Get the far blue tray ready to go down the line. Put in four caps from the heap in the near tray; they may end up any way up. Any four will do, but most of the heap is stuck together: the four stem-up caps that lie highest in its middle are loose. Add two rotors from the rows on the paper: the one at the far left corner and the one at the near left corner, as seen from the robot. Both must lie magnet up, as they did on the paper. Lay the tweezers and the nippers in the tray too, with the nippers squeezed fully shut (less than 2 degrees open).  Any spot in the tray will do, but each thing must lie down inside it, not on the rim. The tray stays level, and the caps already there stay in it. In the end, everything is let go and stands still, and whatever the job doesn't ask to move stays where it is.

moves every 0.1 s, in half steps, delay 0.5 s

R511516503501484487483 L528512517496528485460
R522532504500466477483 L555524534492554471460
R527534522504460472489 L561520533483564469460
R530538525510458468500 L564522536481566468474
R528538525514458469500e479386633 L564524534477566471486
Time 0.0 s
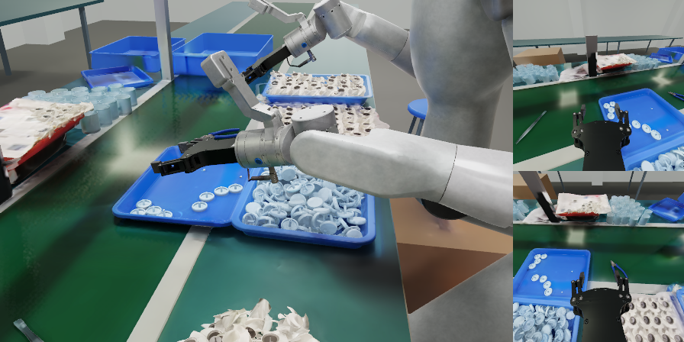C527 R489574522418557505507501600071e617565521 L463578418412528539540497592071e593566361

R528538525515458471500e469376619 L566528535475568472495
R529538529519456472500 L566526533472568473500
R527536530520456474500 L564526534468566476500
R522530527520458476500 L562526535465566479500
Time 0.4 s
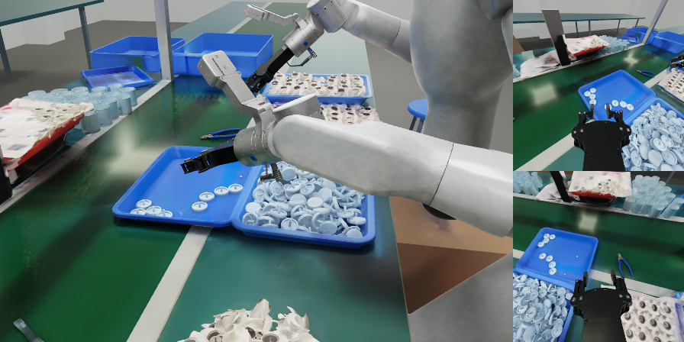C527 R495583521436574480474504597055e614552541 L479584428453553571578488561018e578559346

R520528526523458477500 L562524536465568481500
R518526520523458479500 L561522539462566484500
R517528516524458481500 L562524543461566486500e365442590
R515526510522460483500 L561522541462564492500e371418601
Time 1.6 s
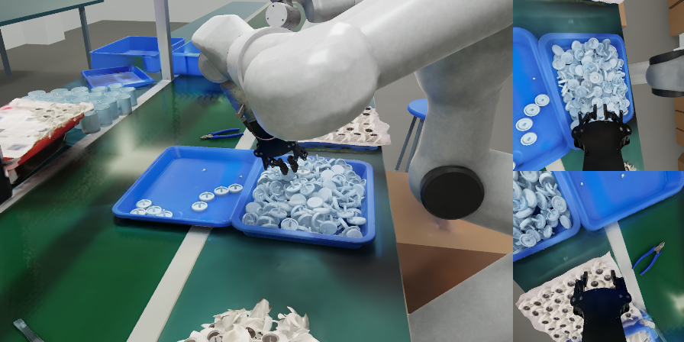C527 R510604527493598484414502551055e592525560 L516599448546588515586461467015e513528366

hold
R498518499500490500500 L501516498482504503500
R496538499500482500500 L503530495462506505500
R498540501499490498500 L504530501473506506500
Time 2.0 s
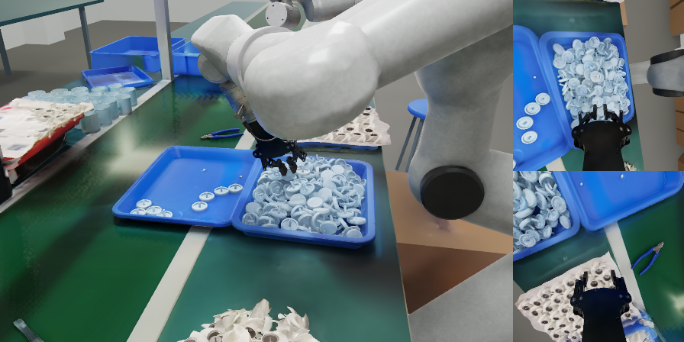C527 R510604528492599485414501551055e591524560 L516599448546588515586460467015e512527368

R502532499 L502528499489504505500
R502522499 L506524498e495488512
R504518499e494494502 L506520500e493482510
R502512499e494490502 L497512497499500502494
R498504507 L499508498500500500494
R498502507502500501460 L500504500500500500487
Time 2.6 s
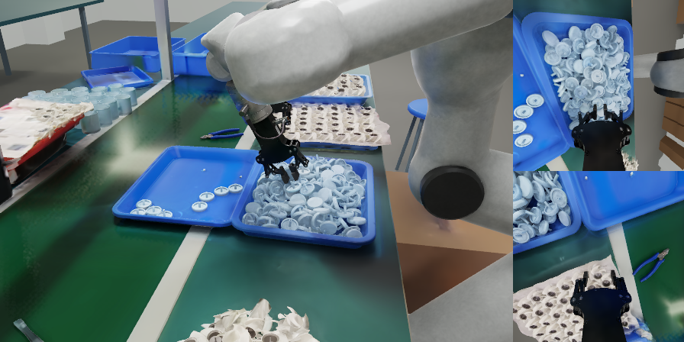C527 R509610528493598484411501545055e590526560 L517605448544590498586458472015e508523376

R501502504502500499460 L499504498500500500491e495488505
R498500507502500501460 Le495486505
R496500507502502501460 L495500497
R496500507501502502460
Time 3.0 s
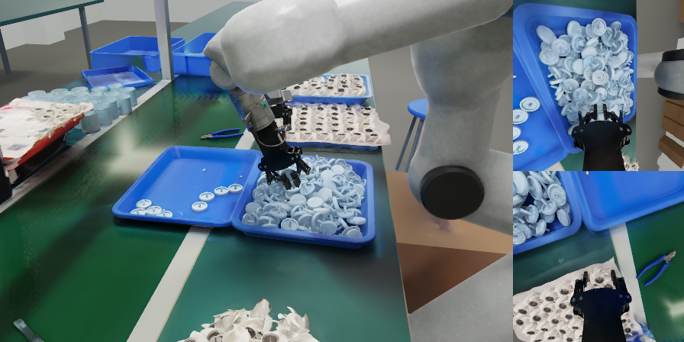C527 R509613527494598484410501544055e589525560 L518608448544590498586457472010e507522377

R498500507501500502460
R497484505 L497480503
R497468505 L493460504
R495458504 L493450504
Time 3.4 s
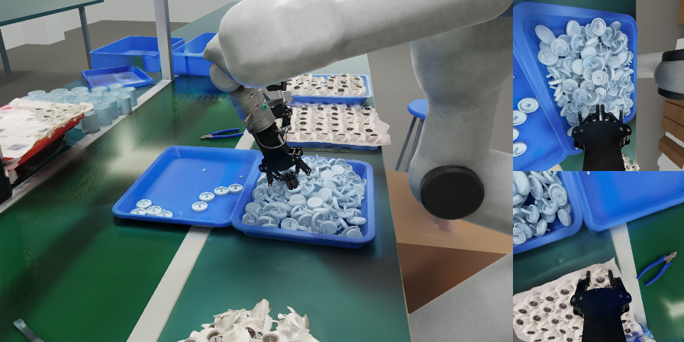C527 R510613527494598484410502544043e589525560 L518608448544590498586457472003e507521378

R498458494 L490450503e488446501
R500476494 L494470502e491458505
R501490496 L491492498
R505498495
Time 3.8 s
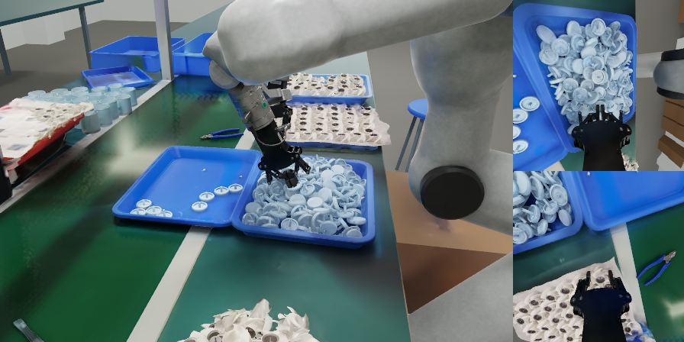C527 R510610528493599485410501544042e589524560 L518604448544590498586457472003e506518378

R505500495
R504500493
R504500493e494492502
R503500495e494492502
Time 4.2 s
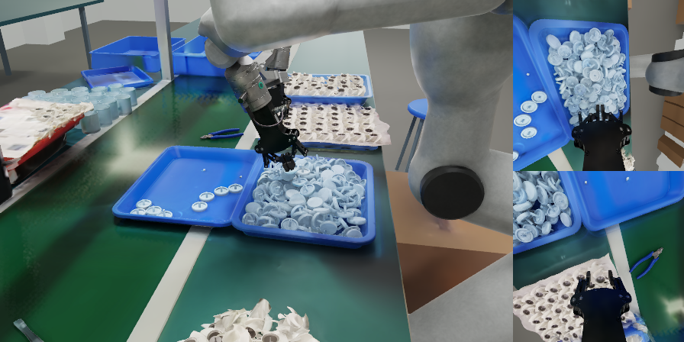C527 R509605528492599485410500545042e590522561 L516598448544590498586457472003e505512378

hold
hold
hold
hold
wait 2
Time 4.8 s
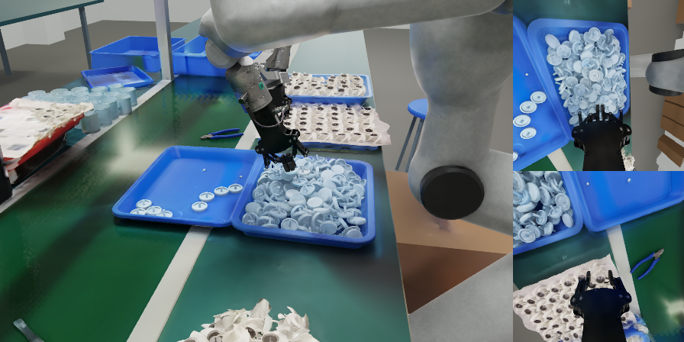C527 R509605528493598484410500544042e589521561 L517598448544590498586457472004e505512378

hold
hold
hold
R476500480500500500507 L479496500500500500507
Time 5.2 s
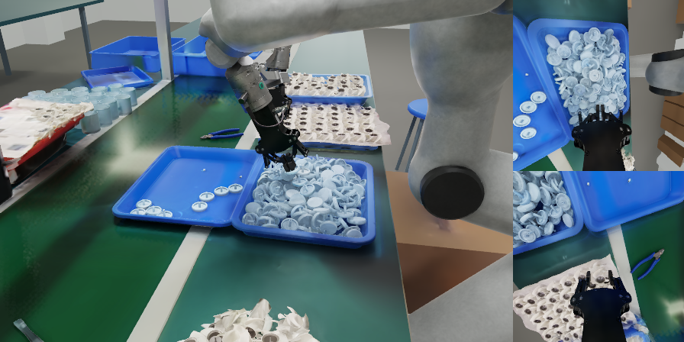C527 R509605527493598484410501544042e589521561 L517598448544590498586457472004e505512378

R450502462 L460492499501502502500
R419502434 L424504496509512516500
R402502420 L401516497516524529500e495464504
R393500408 L390526494522530533500e498468492
R391500408500496500500e383498425 L386530493527534536500
R391504410e386490414 L404546492527528530500
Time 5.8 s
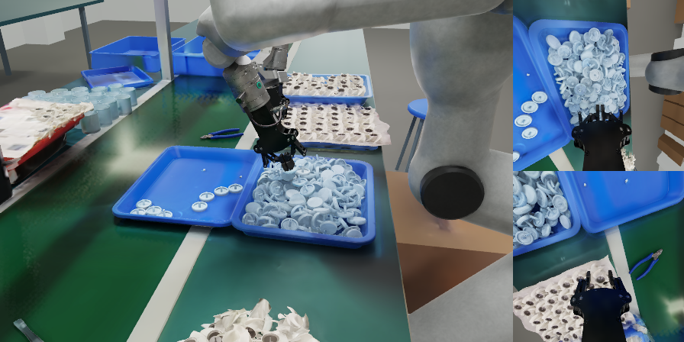C527 R505605525493599485411501545042e583523558 L513597448544590498586458471004e505510379

R389504415 L421558491523522523500
R418522430 L456560492512512511500
R445540447 L485554492
R476540474 L499540496
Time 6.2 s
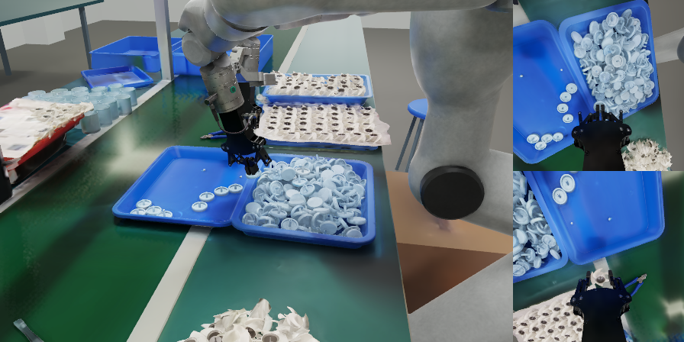C527 R485607509494599484411502545042e564527547 L492602449522597507583485446004e504507378

R496534487 L499528496
R503524495 L497518497
R503518495 L499514498
R503510495499498498515 L499510498500500500514
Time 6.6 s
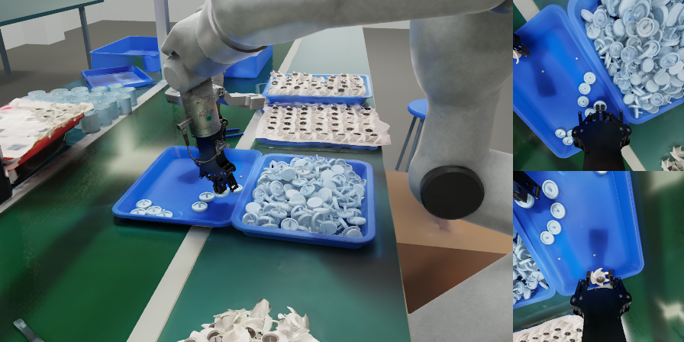C527 R467611497493599485410500544042e549527532 L481613448513598516577500437004e505511376

R503506495499498498515e496492499 L499506498500500500511
R503504495500498500510e496490501 L497504497500500500507
L497502497
L497502497
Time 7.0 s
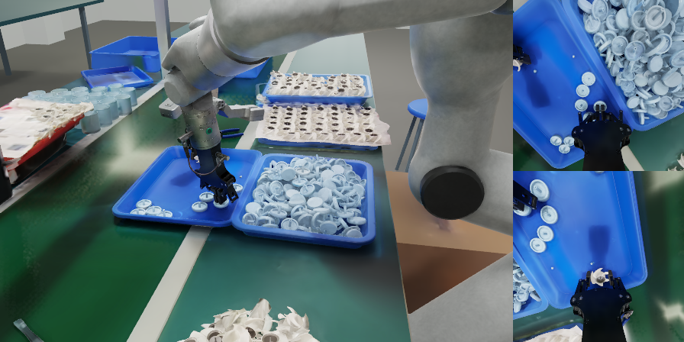C527 R466616496493599485410501544042e546529527 L481617448513598516577500437004e506514377

L499502496
hold
hold
hold
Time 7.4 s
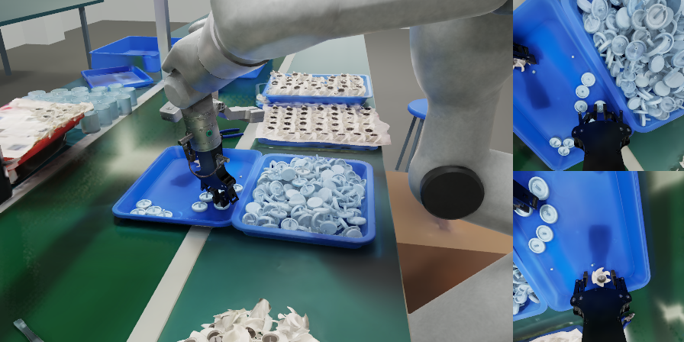C527 R467617496494599485410501543055e546528526 L481617448513598516577500436014e506514377

hold
hold
hold
R502470501 L500484500
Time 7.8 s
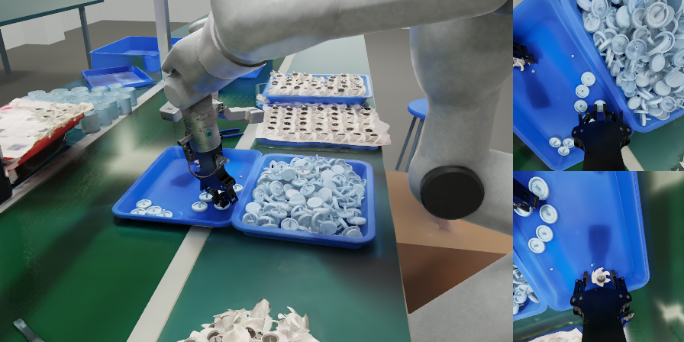C527 R467617496494599484410501543055e546527527 L481618448513598516577500436014e506514377

R504440501 L500468500
R552438516498482501500 L507448496501496498500
R602450529497464503500 L520436488500492494500
R634476547498460501500 L542446472499486484500
R640492548498458501500 L563462459500482477500
R644500545498458499500e600462582 L577476464499478473500
R647500542498458499500e601458569 L585478476501478473500
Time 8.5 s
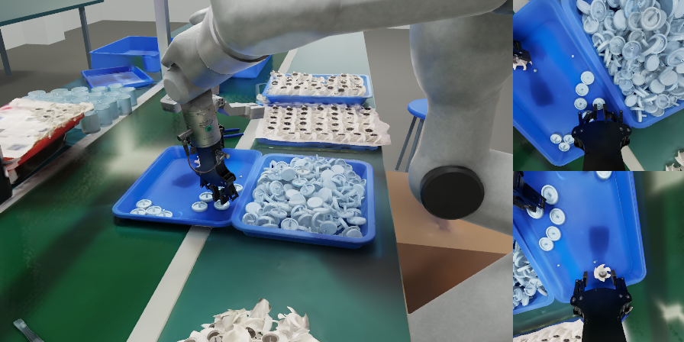C527 R471608494495598483407501537055e551524534 L482612447514598515578499437014e506511374

R640494546498458501500 L590480493503480474500
R641496543496458499500 L591482505503480474500
R643498543498460499500 L585484515506484476500
R645498542498460499500 L576488520507486479500
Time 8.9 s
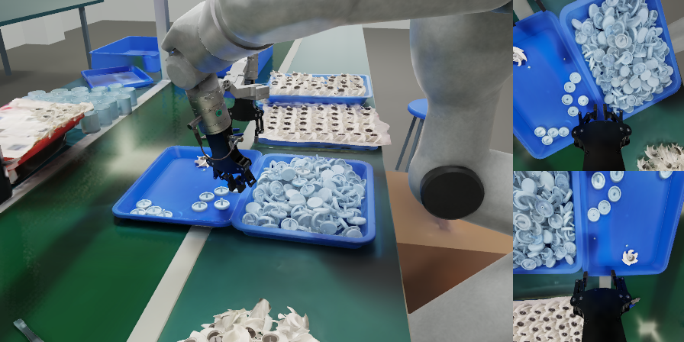C527 R500605502500598480400502506055e568519553 L494604440527595517584485448014e508508364

R646498538497458497500 L557490517504490484500
R644498540497460497500 L541492513503494489500
R644498538497460497500 L519496509503496495500
R644498538499460496500 L505498503
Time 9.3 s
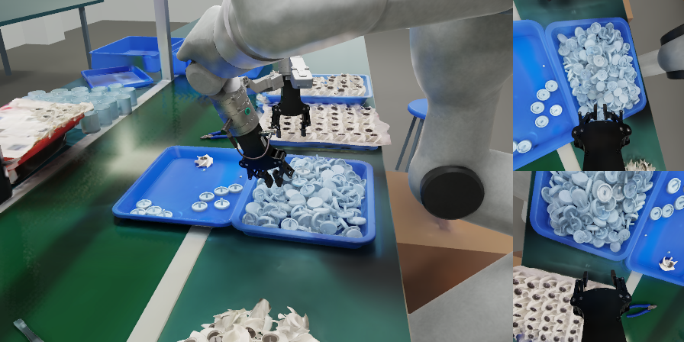C527 R528604510506597478404500473055e589511563 L513600440541588524587470460014e511510357

R630498532499466496500
R614498528499472496500
R565498517499486496500
R522498504
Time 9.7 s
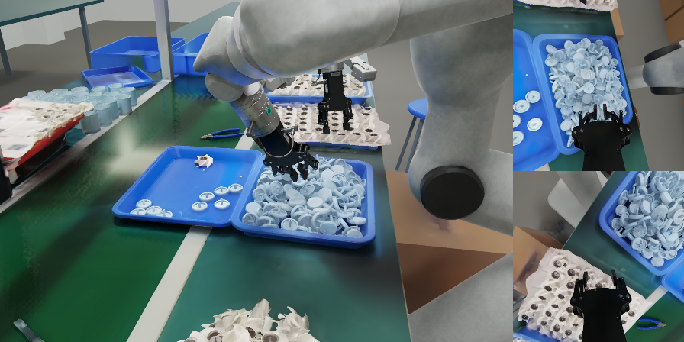C527 R557604517514597479418500443055e611504565 L521599442547584528586464464014e512512355

hold
hold
hold
R498520499 L505514503498500501500
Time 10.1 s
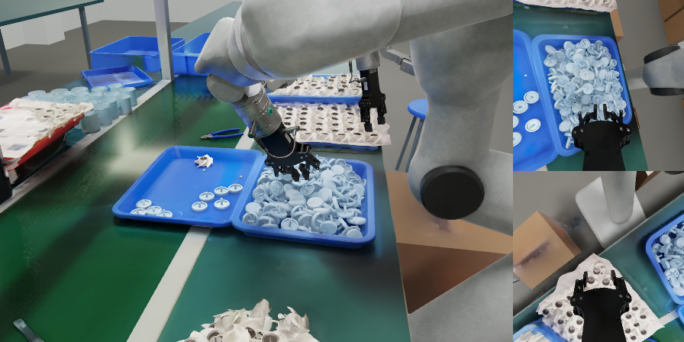C527 R579604523521596482431501427055e626498562 L521599442547584528586464464014e512513354

R496540495 L509530504496500499500
R500540494 L514536504
R501532496 L512532505
R500524500 L511524503
R500516500 L509520502
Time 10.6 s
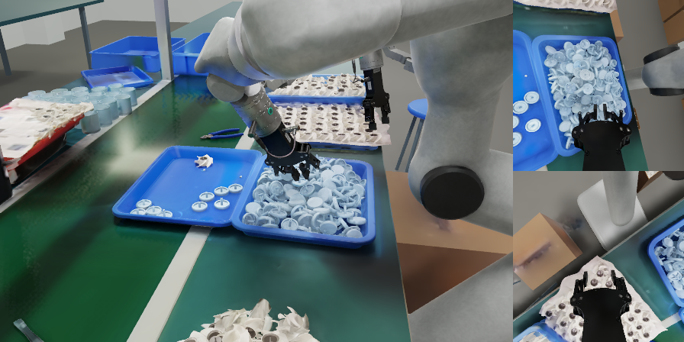C527 R579605523520596482431501428055e627498562 L521600443547584529586464465014e512513355

R500510500 L505516503
R500508500 L504512501
R500506500500498500460 L504508499500502500486
R500504500500498500460 L502504499498502501486
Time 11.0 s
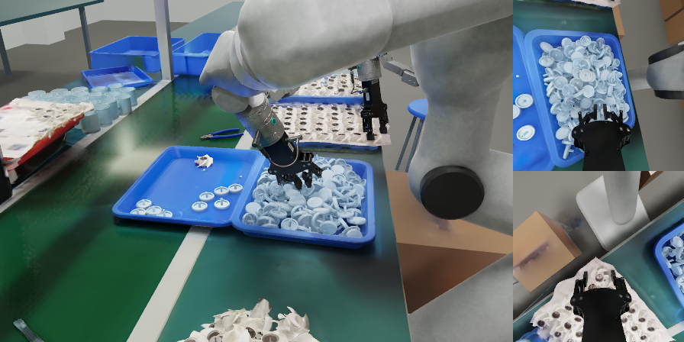C527 R579611522521596482431501427055e623500563 L524605444547584527586463465014e512516357

R499502498500500500460 L502502499498500501494
R499502498500500500460
R500502500500500500460
R500502500500500500460
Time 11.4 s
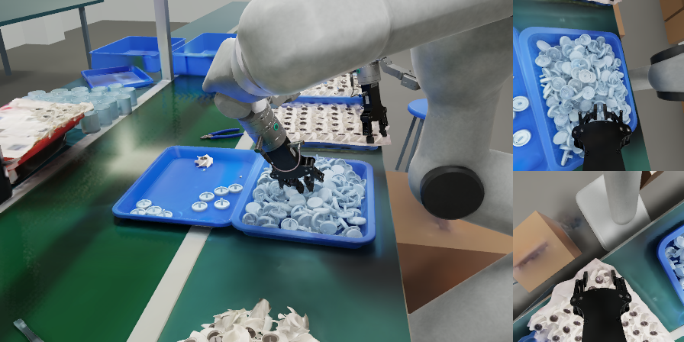C527 R579613522521596482431502427044e622500564 L524607444547584527586463465007e512517358

R501484498 L498482499
R501466498 L495460497
R500456500 L489450499
R499458502 L490450501
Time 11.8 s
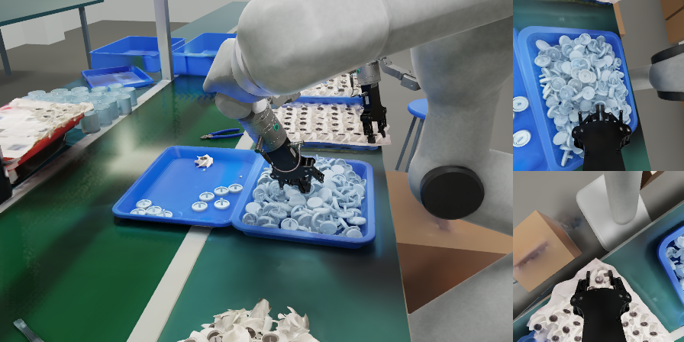C527 R579613522521596482431501427043e622500564 L524607444547584527586463465003e512517358

R497476503 L492470502
R495492504 L494488502
R498496501
hold
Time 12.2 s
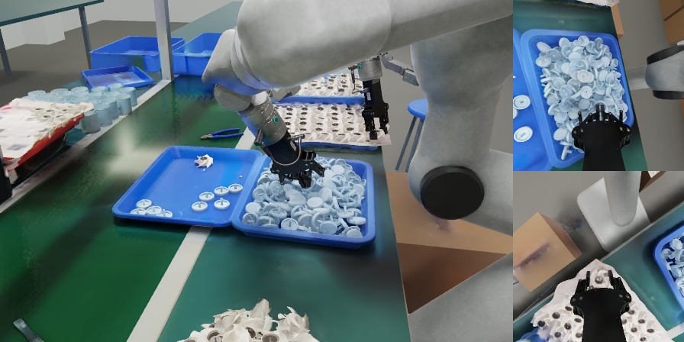C527 R579608521521596482432502427043e624499563 L524602444548584526586462465003e512515357

hold
hold
hold
hold
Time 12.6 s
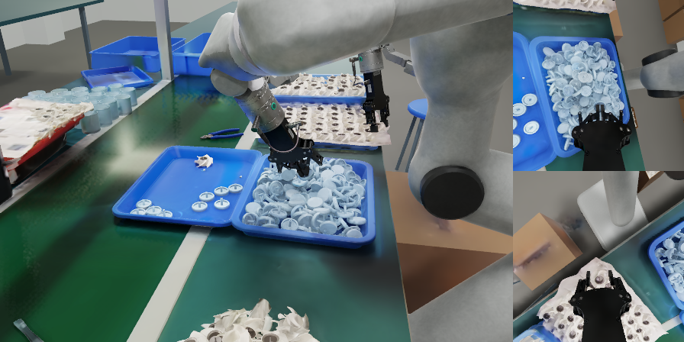C527 R579605521521596482432502427043e626498562 L523598444547584526586463465003e512512356

R463500488500520500507 L482500503500500500507
R426500475500540500500 L466498503
R391502466501552502500 L433506506500486508500
R375502461501562502500 L415512507501472512500
R367500456501564502500 L404514506500458515500
R367500456501562502500 L398518506499452517500
R367500455501562502500 L398520506499450519500
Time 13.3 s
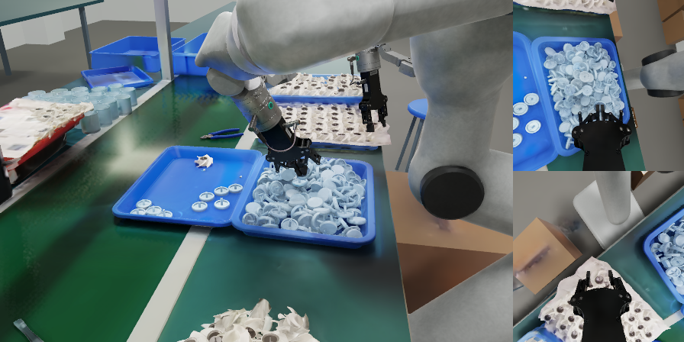C527 R572604519518596479421502439043e621500563 L520597444548584527586462465003e512512356

R367500455501564502500 L398520506497450519500e516542491
R369500454501564502500 L402520505495450518500e513548501
R372502453501564502500e417562471 L403520509496450516500
R374504450498564501500e419574463 L405522510494450516500
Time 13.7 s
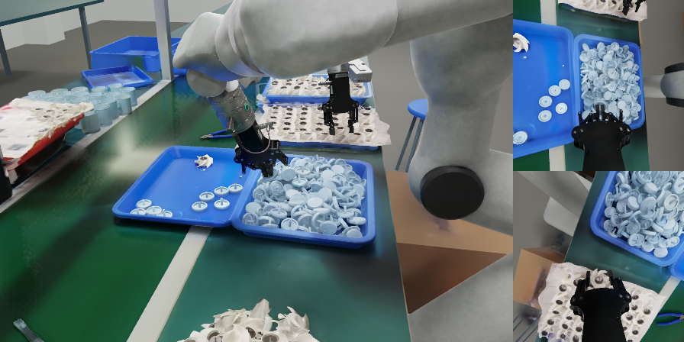C527 R546604511506596474401502484043e605506565 L500600446529588537596473490003e513515355

R378508445496564499500 L403526509492450515500
R377514447500564500500 L422536510493460510500
R378518443498564501500 L436542508493466510500
R415542449495546497500 L468542505495480505500
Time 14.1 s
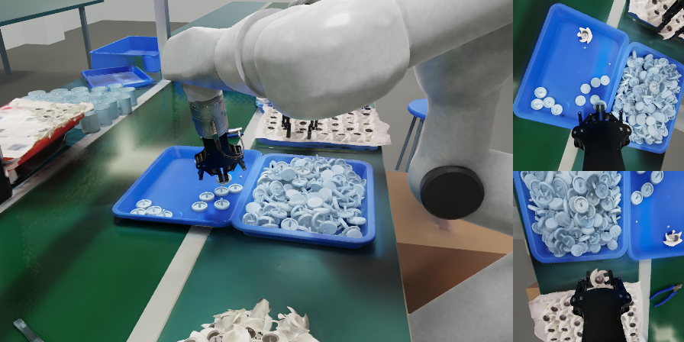C527 R518603503491597475406500534043e588516561 L478603447501592540595487527003e515522355

R434558473501532498500e446536442 L495540505e494500516
R470552483500514500500 L500530500e492488508
R497540490 L496522495
R504530499 L498516499
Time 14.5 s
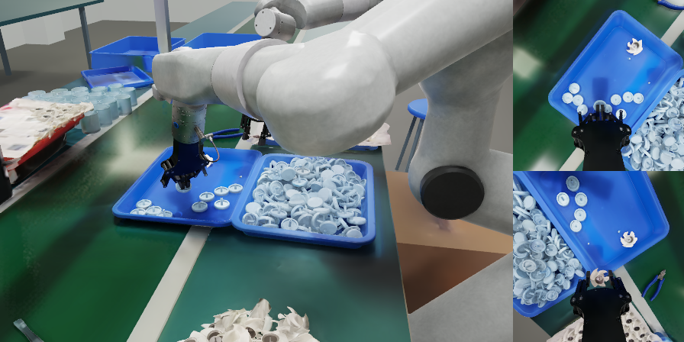C527 R493605494480596480432501573043e573530552 L459609448479593531582500557003e515530362

R503522497e486482502 L500514500
R503512497501500498514e485476504 L502510499500500500514
R495502512504500501514 L502506499499500498511
R496502507502500501509 L502504499499500498508e494490502
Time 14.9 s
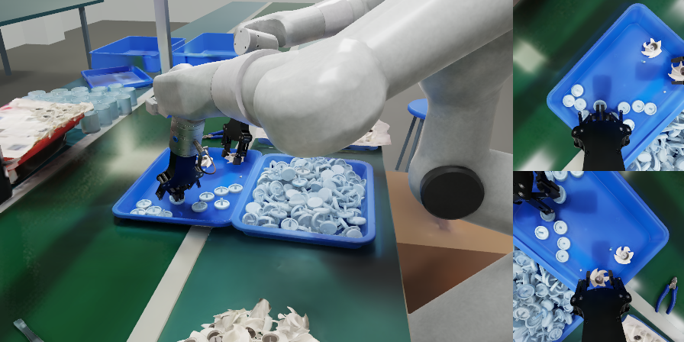C527 R484614491477596483443501582043e565535544 L458615448478593531581500559003e515532365

R501504504 Le494490502
L495500497
hold
hold
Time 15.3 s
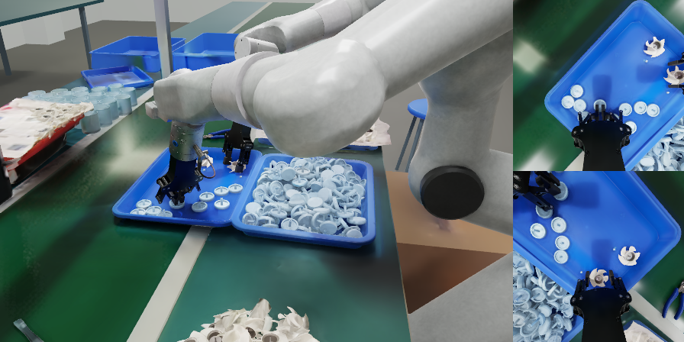C527 R484617490478596483443501582055e564533544 L459617448479593531581499559014e514532366

hold
hold
hold
hold
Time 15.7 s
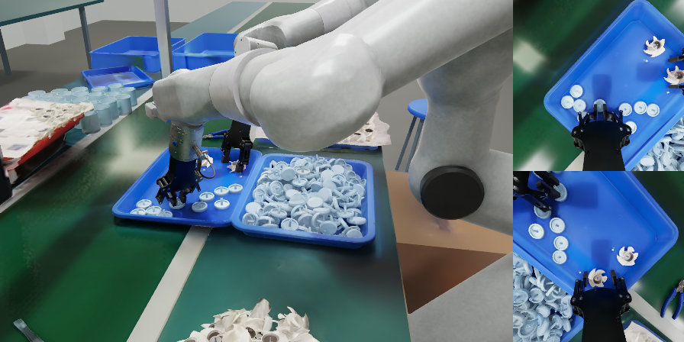C527 R485617490478596483443501582056e564533544 L458617448479593530581499559014e514531366

R501474498500500500506 L500478500
R503450495500500500506 L500454500
R493442541497506503500 L534438511499510498500
R486450591495510505500e529440552 L568436520500520492500
R483472630496516509500e541436555 L597454527501526487500
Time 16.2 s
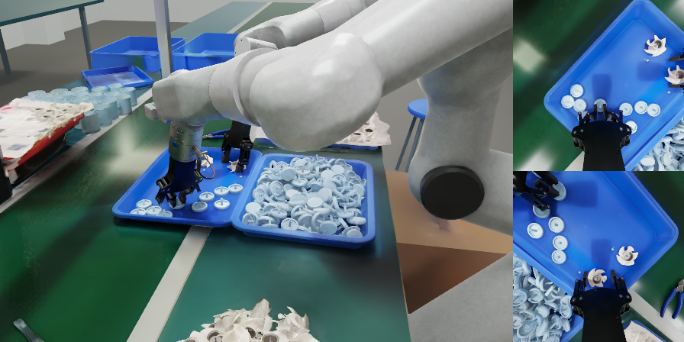C527 R485617491478596484443501582056e564532545 L458617448479593530581499559014e514531365

R484488635499516511500 L605468526498528486500e490466493
R489502638498516507500 L618480527496530485500e487466504
R490504634496516507500 L611480525494530487500
R491502636498518507500 L614484528496530485500
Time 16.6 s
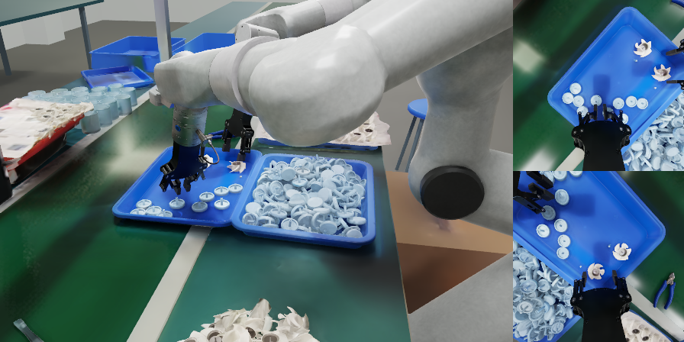C527 R485608498477596482446503584061e567528549 L466607450484594531585497553014e513527363

R494504633498516507500 L614484530496530485500
R493502608498514507500 L592486524497524488500e483474528
R495502587499512504500 L572488519497518490500e482468526
R495500543 L531494506497510497500
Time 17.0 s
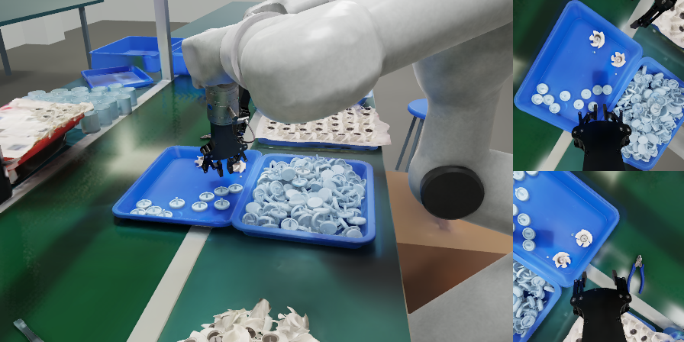C527 R481608524469593483455501589061e575520557 L489602455501595530593488535014e511523363

R498500515 L511498501
hold
hold
R499498496
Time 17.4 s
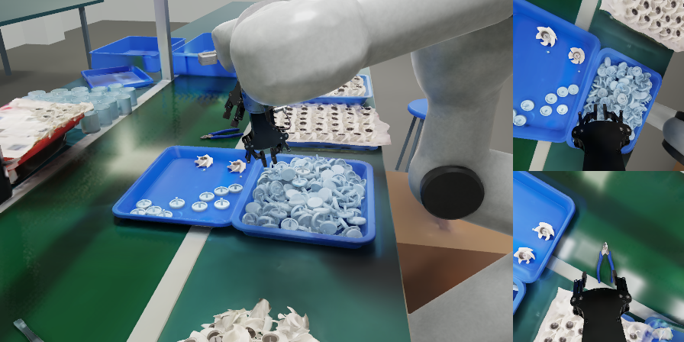C527 R480609547463592485464501593061e579518559 L508599460515595527596479520014e509520367

R499498496
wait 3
R496522495 L503516503
R492546494 L505530505
R496552493 L507534504
R497542497 L505530505e490482517
R498528499 L505524505e488470518
R499522498 L498516499
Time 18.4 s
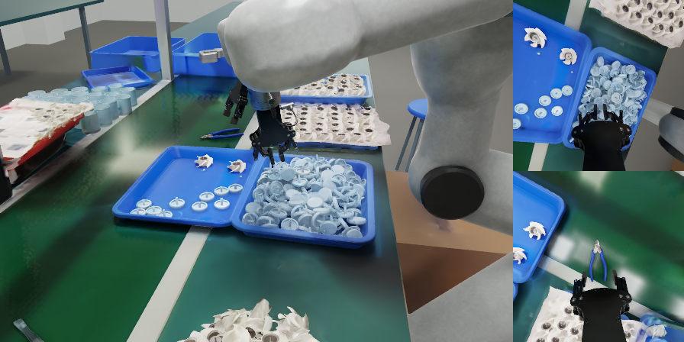C527 R479609548462591485464501593061e579519559 L510600461516595526596479518014e508519368

R500514500 L500512500498498501496
R501510502 L501510502
R502506501500500500460 L503506503500500500487e493480510
R502504499500500500460 L501502502502500499489e492478508
